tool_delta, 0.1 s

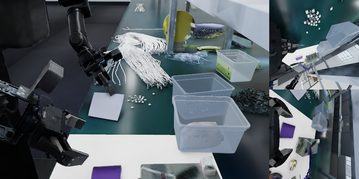R -100 338 386, 78 59 20, 23 2 -97, 107. L -92 430 796, 52 43 -74, -19 -79 -59, 2. Camera 507, 0 46 89, 100 0 0

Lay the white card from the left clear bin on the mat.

L495499500500500500498
